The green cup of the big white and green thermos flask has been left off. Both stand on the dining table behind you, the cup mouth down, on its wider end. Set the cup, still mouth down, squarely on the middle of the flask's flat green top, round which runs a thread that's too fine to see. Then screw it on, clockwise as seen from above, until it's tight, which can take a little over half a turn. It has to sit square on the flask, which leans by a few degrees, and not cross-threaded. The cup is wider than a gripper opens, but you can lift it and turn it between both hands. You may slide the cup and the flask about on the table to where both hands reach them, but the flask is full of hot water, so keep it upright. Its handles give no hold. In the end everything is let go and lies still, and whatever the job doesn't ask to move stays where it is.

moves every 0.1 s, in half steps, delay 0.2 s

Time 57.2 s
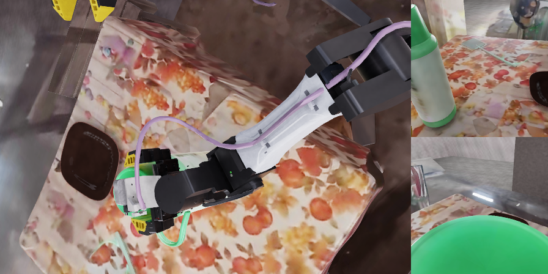C624 R362640217401500487487501599095 L328643302484512402401503516094

R503496503
R497540494507498490500
R489570486512496483500
R486578486512496480500
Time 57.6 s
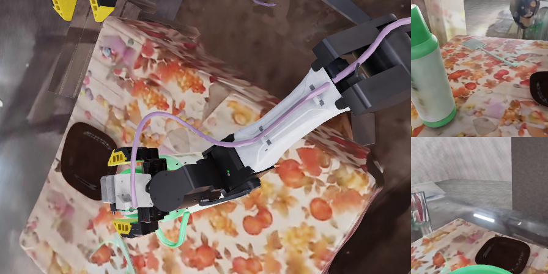C624 R364626219402486489488507599095 L328643302484512402401503516094

R486576486512496480500
R488566487510498482500
R489548488507498487500
R493532490504498493500
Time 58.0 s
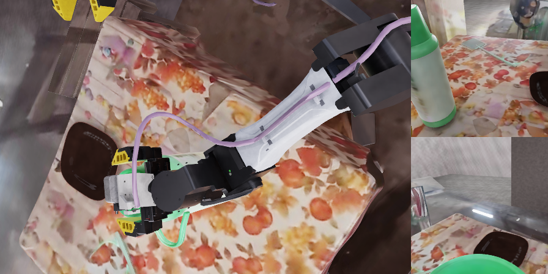C624 R363631219401491489488505599095 L328643302484512402401503516094

R496520493
R496520496
R497506494
R499492496
R500486494504484496500
R503480494506468497500
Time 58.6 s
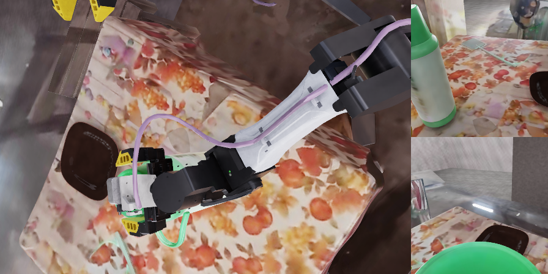C624 R363633218401493488488504599095 L328643302484512402401503516094

R507476496504454502500
R514460500498446507500
R523456503497444508500
R527450508498444510500
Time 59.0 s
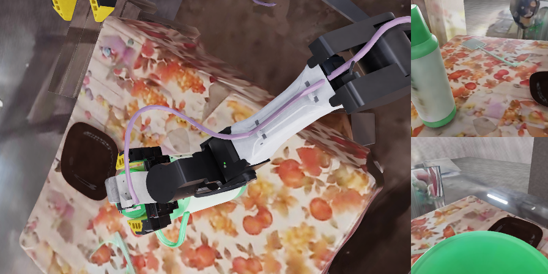C624 R361637216404499473473501596095 L328643302484512402401503516094

R528446512497444511500
R528446515498444513500
R526448516498446513500
R524450516498446513500
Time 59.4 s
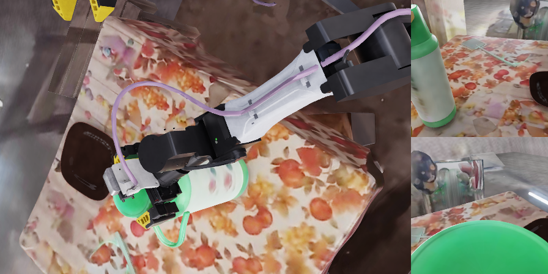C624 R362639216418501443443502582095 L328643302484512402401503516094

R518450513497462514500
R511452509495478513500
R508454509495490513500
R506452506495496513500
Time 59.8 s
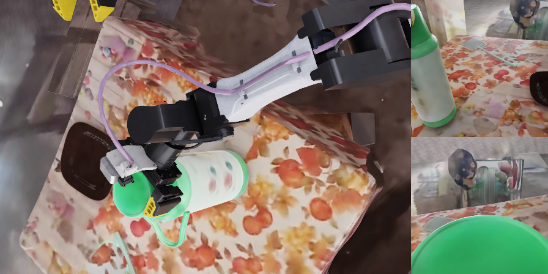C624 R364638217431501427427502569095 L328643302484512402401503516094

R504450507495500513500
R503448509495500513500
R504452507495500513500
R503460506496502510500
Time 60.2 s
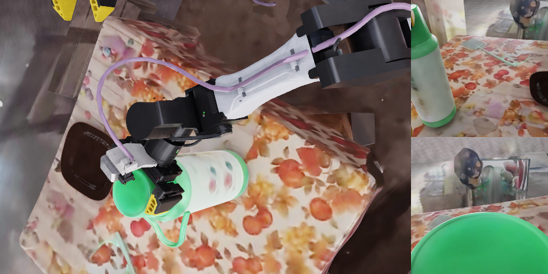C624 R365638218433500426426502567095 L328643302484512402401503516094

R504474504497502508500
R504482502
R506486500
R506488500
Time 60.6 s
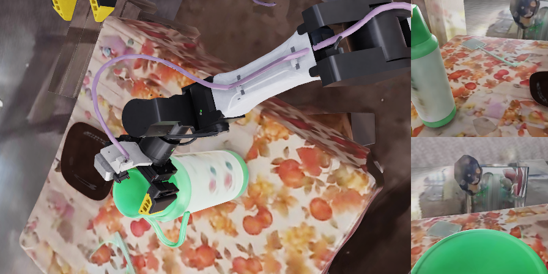C624 R364634218433497425425500567095 L328643302484512402401503516094

R506490500
R504492499
R504492499
R504492499
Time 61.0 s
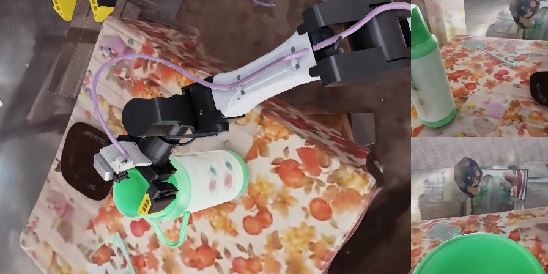C624 R364633219433496426426499567095 L328643302484512402401503516094

R504494502
R504494502
R504494502
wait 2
R499506499
R499506499
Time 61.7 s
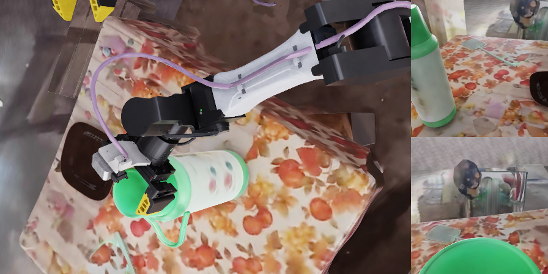C624 R365632219433495426426499567095 L328643302484512402401503516094

R499506499
R500510497
R502510496
R502516496
R500520494
R499522493
R496520490
R493522487
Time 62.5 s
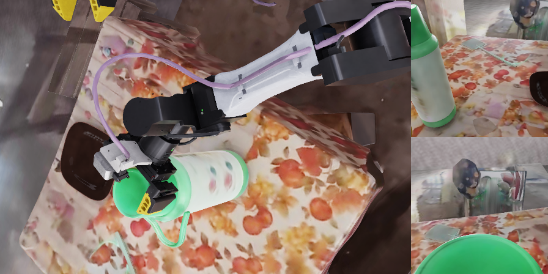C624 R365633219433495426426499567095 L328643302484512402401503516094

R493526484
R491532481
R488538478503498494500
R486540480502498493500
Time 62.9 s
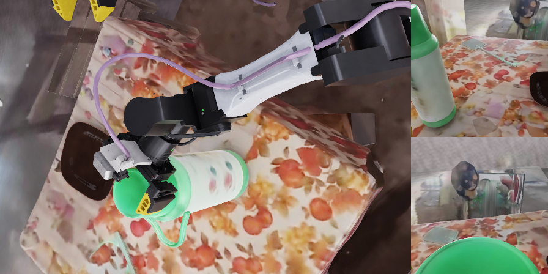C624 R365632219432493427427498568095 L328643302484512402401503516094

R486540483502498493500
R485542484502498493500
R483542485502498493500
R485542487503498492500
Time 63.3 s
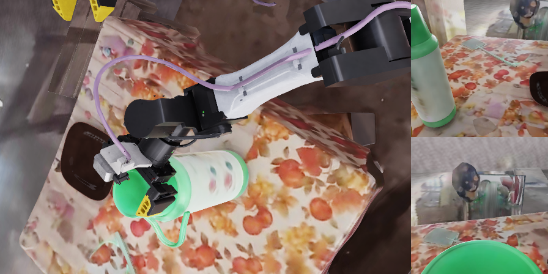C624 R365632218433493427426498568095 L328643302484512402401503516094

R485542487503498492500
R488536487502498493500
R493522490
R494516497
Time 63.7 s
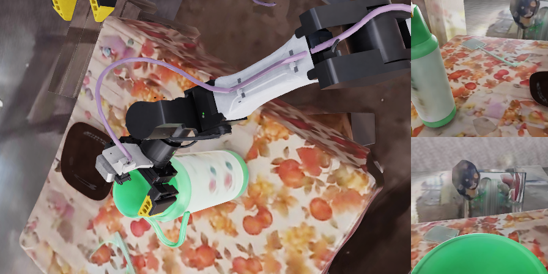C624 R364635217433494426426499567095 L328643302484512402401503516094

R497506503
R498498504
R498498504
R498498504
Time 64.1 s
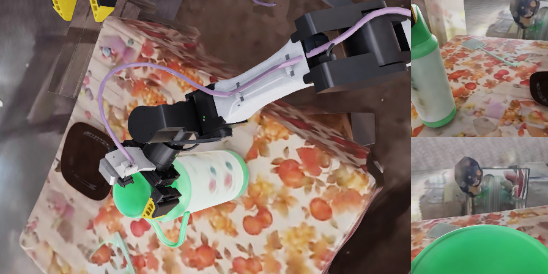C624 R363637216434495425425500567095 L328643302484512402401503516094

R498498504
R500498503
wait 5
R500498503500502500494
R501498501500500500494
R500498503500500500489
R501498501500500500494
R500498500500500500494
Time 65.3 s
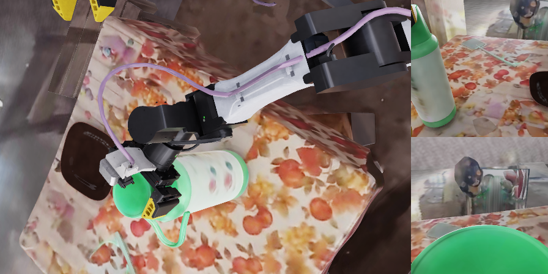C624 R363637216434495425425500567093 L328643302484512402401503516094

R500508500501500499494
R499518499502500496504
R496528498503500494500
R494538497503500492500
R494538497503510492500
R493538498503522492500
R490536504502532490500
R489538505502538490500
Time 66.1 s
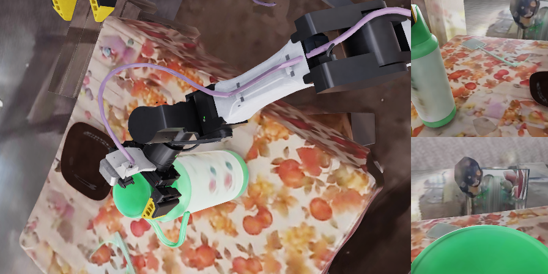C624 R363637216433495426426500567093 L328643302484512402401503516094

R490538507503538489500
R490538507503540489500
R490538507503540489500
R491538508502540490500
